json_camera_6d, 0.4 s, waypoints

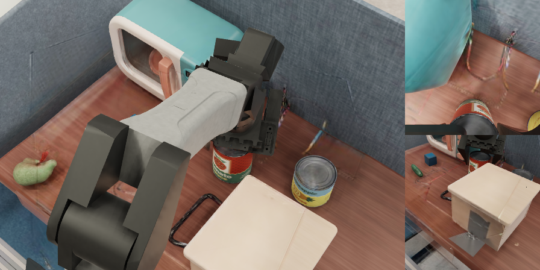R 48 24 933, 7 13 99, 98 16 -9, 74. Camera 849, 0 -55 -84
{"arm": {"position": [0.048, 0.024, 0.933], "rotation": [0.170, -0.978, 0.119, 0.983, 0.160, -0.087], "gripper": 0.074}}

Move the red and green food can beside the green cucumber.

{"arm": {"position": [0.049, 0.025, 0.932], "rotation": [0.159, -0.980, 0.123, 0.984, 0.148, -0.094], "gripper": 0.072}}
